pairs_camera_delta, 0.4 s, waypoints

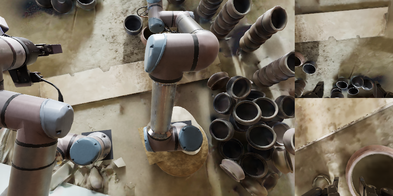R 82 -428 1106, 17 20 97, -97 -15 20, 39. L -350 -164 572, -9 -32 94, -99 10 -7, 88. Camera 1119, 6 -17 -98

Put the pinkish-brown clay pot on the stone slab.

R: position x=+6 y=+11 z=+46 rotation rx=-0.3 ry=+0.1 rz=+0.0 grip=-4
